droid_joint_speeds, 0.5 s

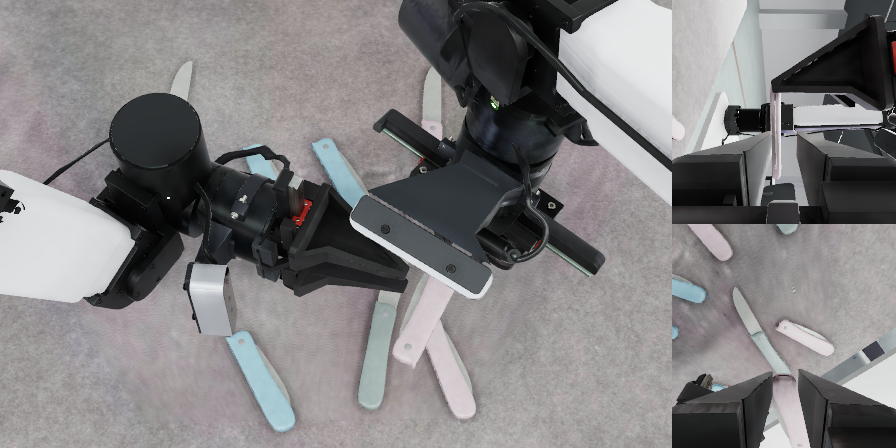R joints 31 101 84 -78 -9 -108, 246 -118 135, -14 9 -99, -65 -76 2, 19. L joints -35 122 51 71 80 91, 228 -67 133, -42 -91 2, 1 2 100, 19. Camera 2 -15 723, 41 -2 -91, -1 -100 2

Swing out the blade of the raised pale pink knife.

[0.00, 0.00, 0.00, -0.01, 0.00, -0.03, 1.00, -0.01, 0.03, 0.01, 0.10, 0.01, -0.07, 0.81]
